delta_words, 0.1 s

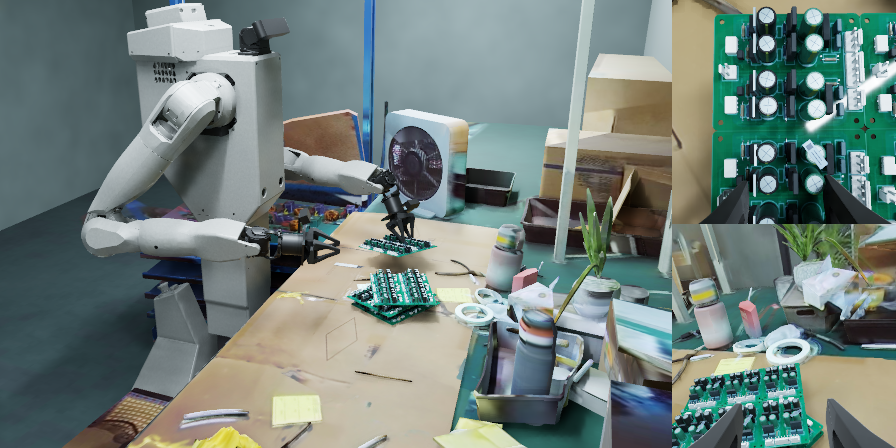R -1 668 1646, 100 7 2, 1 17 -99, 43. L 240 807 2072, 35 78 -52, -80 -4 -60, 38. Camera 898, 0 34 94, 100 0 0

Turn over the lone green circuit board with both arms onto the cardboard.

R down 3 near 2 tipleft 1 open 1 L right 6 down 23 away 20 tipaway 5 ccw 1 tipleft 2 close 11
